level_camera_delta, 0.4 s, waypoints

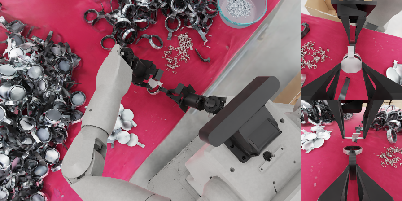R 70 1357 374, -79 47 39, 44 -1 90, 17. L -3 1318 414, 52 82 -23, -42 1 -91, 55. Camera 1398, -1 97 25, 100 1 0

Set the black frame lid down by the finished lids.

R500500500500500500483 L500508497502501499489
